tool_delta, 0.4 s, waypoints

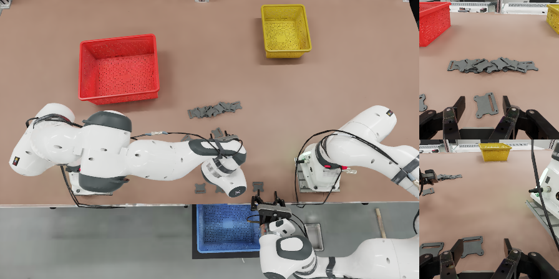R 250 1075 93, 11 57 82, 99 -1 -12, 67. L 42 1084 364, -17 56 81, 98 0 21, 63. Camera 1128, 0 95 30, 100 0 0

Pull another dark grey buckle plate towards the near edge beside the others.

R500500500500500500499 L493501519499498502501
